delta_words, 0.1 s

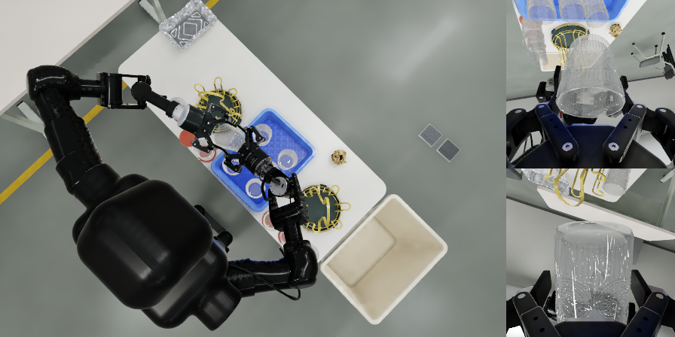R -72 1049 246, -65 36 67, -60 29 -74, 87. L -73 1020 235, 79 53 -29, 46 -21 87, 79. Camera 1388, 0 99 13, 100 0 0

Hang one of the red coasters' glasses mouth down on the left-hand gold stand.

R right 0 tipaway 0 L right 2 up 2 tipaway 0 close 19
